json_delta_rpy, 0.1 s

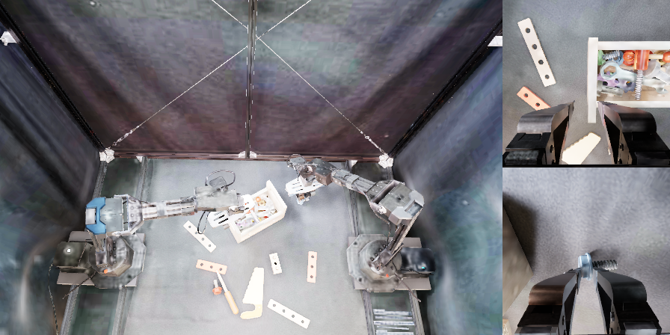R 238 -209 41, -13 6 -99, 35 -93 -10, 11. L 103 55 166, 5 5 -100, 51 -86 -1, 26. Camera -229 14 1244, 44 -2 -90, 1 -100 3

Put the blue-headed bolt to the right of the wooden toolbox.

{"right": {"position": {"x": -0.1, "y": -0.5, "z": -0.2}, "grip": 0.00}, "left": {"grip": 0.41}}
